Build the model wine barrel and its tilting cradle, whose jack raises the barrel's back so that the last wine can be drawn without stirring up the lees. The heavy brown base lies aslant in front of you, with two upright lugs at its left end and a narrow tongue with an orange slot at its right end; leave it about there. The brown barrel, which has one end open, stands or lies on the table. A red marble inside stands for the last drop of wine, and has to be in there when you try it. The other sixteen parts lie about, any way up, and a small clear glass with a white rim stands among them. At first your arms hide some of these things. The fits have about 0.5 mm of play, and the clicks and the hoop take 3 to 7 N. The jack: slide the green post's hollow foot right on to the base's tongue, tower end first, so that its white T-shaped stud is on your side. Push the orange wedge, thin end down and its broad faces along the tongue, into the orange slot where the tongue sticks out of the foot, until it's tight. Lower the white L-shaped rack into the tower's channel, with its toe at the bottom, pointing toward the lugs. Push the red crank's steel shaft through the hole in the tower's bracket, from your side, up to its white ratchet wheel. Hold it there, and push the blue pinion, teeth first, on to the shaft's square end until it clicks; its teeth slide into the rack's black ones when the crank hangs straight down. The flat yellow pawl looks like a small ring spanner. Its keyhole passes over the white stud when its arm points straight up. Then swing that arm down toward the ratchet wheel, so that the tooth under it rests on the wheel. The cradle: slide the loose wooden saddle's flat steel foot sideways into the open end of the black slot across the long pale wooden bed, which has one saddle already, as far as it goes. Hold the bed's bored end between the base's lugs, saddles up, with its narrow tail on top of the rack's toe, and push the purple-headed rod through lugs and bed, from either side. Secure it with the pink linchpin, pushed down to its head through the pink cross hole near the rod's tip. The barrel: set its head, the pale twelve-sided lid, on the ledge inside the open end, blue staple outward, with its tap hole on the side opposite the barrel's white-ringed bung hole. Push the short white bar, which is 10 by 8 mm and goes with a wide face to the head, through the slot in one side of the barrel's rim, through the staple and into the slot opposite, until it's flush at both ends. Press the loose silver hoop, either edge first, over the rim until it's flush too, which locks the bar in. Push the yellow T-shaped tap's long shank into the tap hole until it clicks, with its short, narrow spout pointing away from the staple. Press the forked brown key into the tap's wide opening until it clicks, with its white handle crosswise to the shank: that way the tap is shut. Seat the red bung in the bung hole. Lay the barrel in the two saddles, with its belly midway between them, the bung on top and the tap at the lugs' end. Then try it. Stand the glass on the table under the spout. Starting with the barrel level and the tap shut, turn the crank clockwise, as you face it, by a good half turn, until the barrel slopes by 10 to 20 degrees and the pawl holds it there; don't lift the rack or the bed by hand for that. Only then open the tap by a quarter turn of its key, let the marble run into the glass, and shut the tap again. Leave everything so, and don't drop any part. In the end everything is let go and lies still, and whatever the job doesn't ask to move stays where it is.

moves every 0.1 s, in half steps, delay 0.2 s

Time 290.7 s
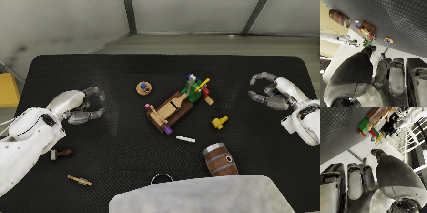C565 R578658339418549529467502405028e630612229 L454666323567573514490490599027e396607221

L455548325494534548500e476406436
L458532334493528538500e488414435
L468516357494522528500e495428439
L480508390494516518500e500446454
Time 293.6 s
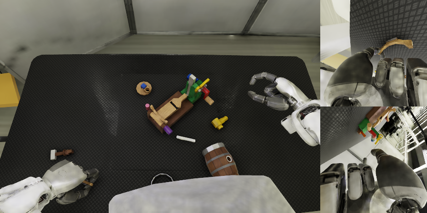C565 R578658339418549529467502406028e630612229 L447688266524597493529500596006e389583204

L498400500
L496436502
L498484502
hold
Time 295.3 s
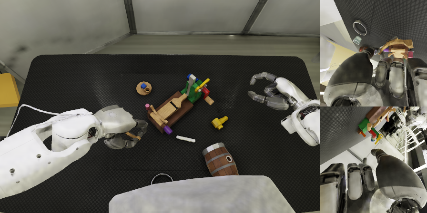C565 R578658339418549529467502406028e630612229 L489662299535592485547496588006e399595236

L590444522503520508497e560472572
L565458512501514506497e546474550
L538476505502508504497e528484529
L514490501e511494511
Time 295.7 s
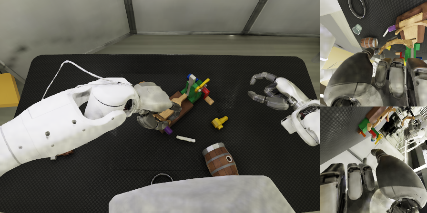C565 R578658339418549529467502406028e630612229 L510649306529594481560498580006e411591253

hold
hold
hold
hold
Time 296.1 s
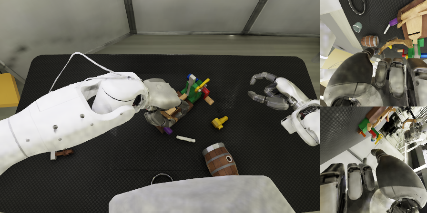C565 R578658339418549529467502406028e630612229 L513647306527594481562498578006e414589257

L503508506e508504505
L514528519500502500497e523510518
L529554531500506502497e545520532
L541574538502508504497e563530540
L547584538504510504497e573536541
L550586530504512504497e577536535
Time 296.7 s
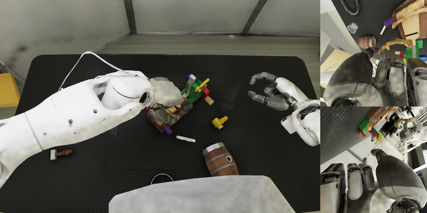C565 R578658339418549529467502406028e630612229 L516653311526595481563498577006e419591260

L546578522504512504497e574532529
L539562513504510504497e561526519
L526538506504508502497e537518509
L510514501e514508503
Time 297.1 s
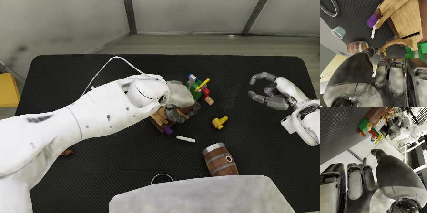C565 R578658339418549529467502406028e630612229 L525671318521596482569499573006e434599267

L502502498
hold
hold
hold
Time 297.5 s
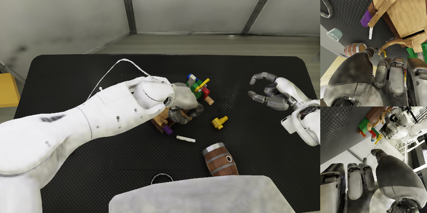C565 R578658339418549529467502406028e630612229 L528675319519597483571498570006e439601269

hold
L498500504
L495498506
L496498504
L496498504500498500497
L495498506
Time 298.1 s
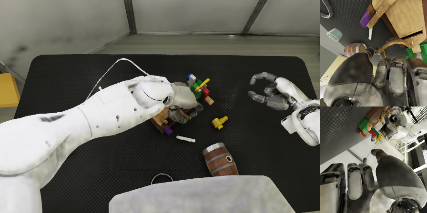C565 R578658339418549529467502406028e630612229 L528675319519597483571498570006e439601269

L495498506
L495500506
hold
L498500502
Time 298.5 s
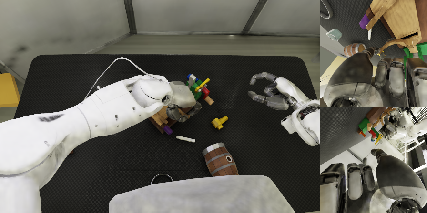C565 R578658339418549529467502406028e630612229 L527675321519597483570498571006e439601269

L498500504
L495500506
L495500506
L500500500
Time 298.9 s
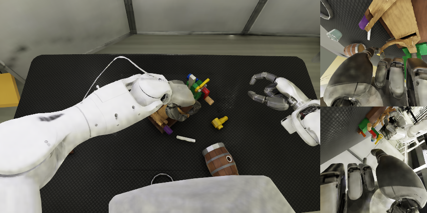C565 R578658339418549529467502406028e630612229 L526675321520597483571498571006e439601269

L500500500
hold
hold
hold
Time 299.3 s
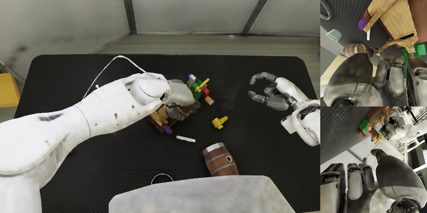C565 R578658339418549529467502406028e630612229 L526675322520597483570498571006e439601269

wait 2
L500500498500500498497
L498500502
L493500505
L493500505
L495500506
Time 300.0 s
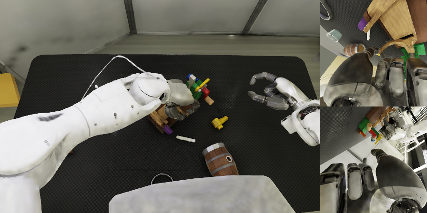C565 R578658339418549529467502406028e630612229 L525675322520596483571498571006e439601269

L495500506
L495500506
L495500506
L495500506
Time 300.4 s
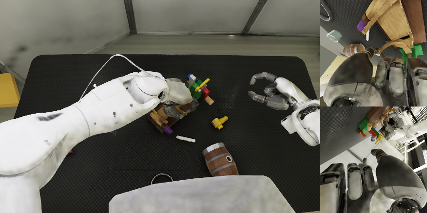C565 R578658339418549529467502406028e630612229 L524675323520596483570498571006e439601269

L493500505
L496500504
L495500506
L495500506
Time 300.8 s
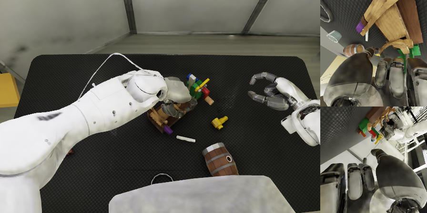C565 R578658339418549529467502406028e630612229 L523675324520596483570498571006e439601269

L495500506
L495500506
L495500506
L495500506
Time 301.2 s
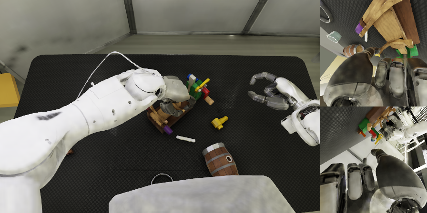C565 R578658339418549529467502406028e630612229 L523675325520596483570498571006e439601269

L495500506
L495500506
L495500506
L496500504
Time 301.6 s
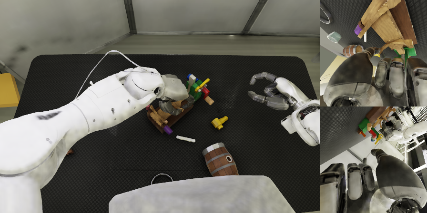C565 R578658339418549529467502406028e630612229 L522675326520596483570498571006e439601269

hold
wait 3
L500500502500500500514
L500498502500500500507
L500498502500500500510
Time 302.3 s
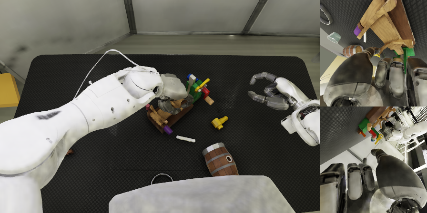C565 R578658339418549529467502406028e630612229 L521675327520596483570497571006e439601269

L498498504500500500507
L496496504
L498494502
L496488504
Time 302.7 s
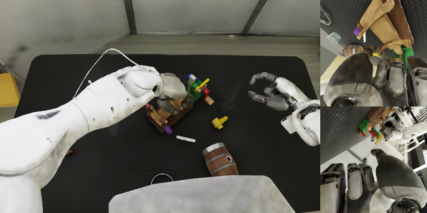C565 R578658339418549529467502406028e630612229 L520675328520596483570497571015e439600269

L494482503
L491468507500500500507
L489458509500500500507
L493426505
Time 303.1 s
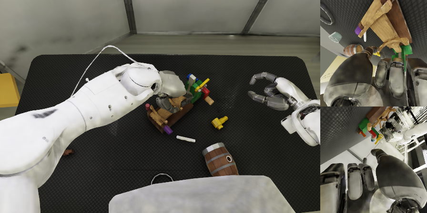C565 R578658339418549529467502406028e630612229 L519672328520597483571497571017e438598269

L498398502
L500434504
L500484502
hold
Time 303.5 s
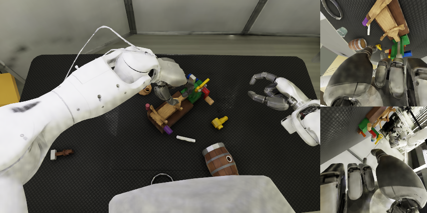C565 R578658339418549529467502406028e630612229 L518657329520597483571497571021e434592269

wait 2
L496502500497494492500e490510495
L482504500486480473500e466532481
L455506508478462452500e437556458
L416508523473444437500e415570434
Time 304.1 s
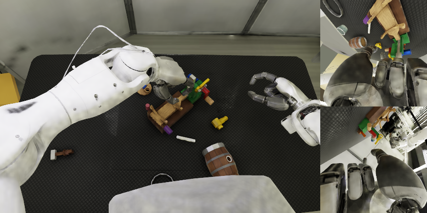C565 R578658339418549529467502406028e630612229 L518655329527595482568495574021e431593266

L364508536474428433500e405568411
L315510544477416440500e403554393
L284512539482414450500e411532388
L283514525487422465500e429512397
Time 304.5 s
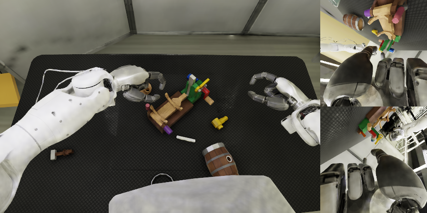C565 R578658339418549529467502406028e630612229 L496656335573568490524489596021e415605252

L316510510492440479500e449498419
L383504502495464490500e470494451
L454500500498486496500e490496481
L492500499
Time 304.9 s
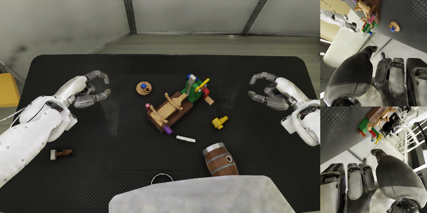C565 R578658339418549529467502406028e630612229 L459658340583550524475497597021e401609234

hold
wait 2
R500452500
R500406500
R504388500502500498540
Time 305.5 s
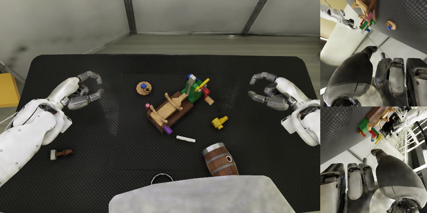C565 R578656338418549529468502405028e631611229 L453658340582549528469498595021e400608232

R502390500500500498540
R504436500500500500540
R502482500500500500529
R500500500500500500517
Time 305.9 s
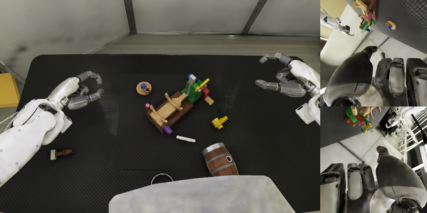C565 R578636339418549529468502405071e634604225 L453658340582549528469498595021e400608232

R500500500500500500506
hold
hold
hold
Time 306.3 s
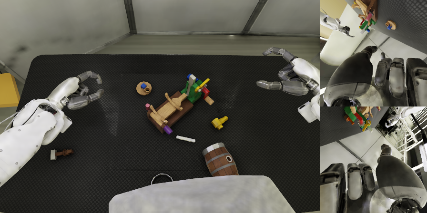C565 R578635339418549529468502405093e635603225 L453658340582549528469498595021e400608232

R500496500500502502500e500500498
R502486500497504508500e503498494
R504470502497510516500e505496490
R504458500494514522500e505494486
R506450499492516527500e508492483
R508444497489518533500e508490479
